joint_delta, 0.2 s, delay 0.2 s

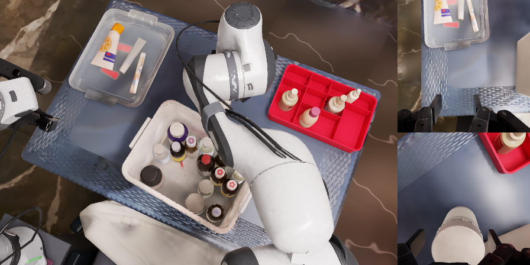R joints 13 42 19 -74 -14 114 63, 665 -29 170, 0 -1 -100, -52 -85 1, 88. L joints -7 -46 5 -162 4 130 -3, 363 337 292, 24 -2 -97, -5 -100 1, 48. Camera 276 -107 1113, 24 10 -97, 40 -92 0

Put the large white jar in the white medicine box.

R502516497493497526502500
